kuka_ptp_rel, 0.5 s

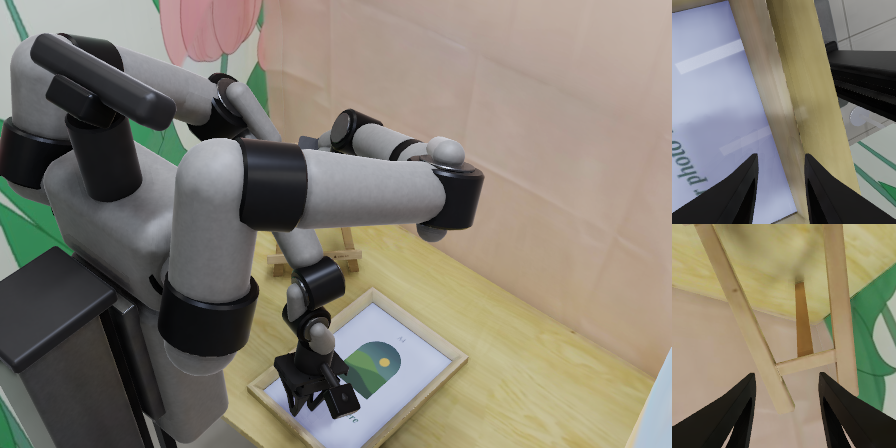R joints -68 23 -82 -94 -75 -25 -28, 443 109 233, 37 44 -81, -56 81 19, 40. L joints -60 -12 -114 -84 55 48 -17, 147 -105 53, -30 -1 -95, -90 33 28, 29. Camera -323 -573 1097, 55 46 -69, 65 -76 0

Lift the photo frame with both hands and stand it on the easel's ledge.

R: PTP_REL {A1 0.16, A2 5.02, A3 -0.90, A4 0.45, A5 3.31, A6 -2.64, A7 0.89}
L: PTP_REL {A1 -3.95, A2 0.05, A3 -3.05, A4 -0.11, A5 -6.66, A6 -6.78, A7 -7.74}
L: GRIP(29.7)
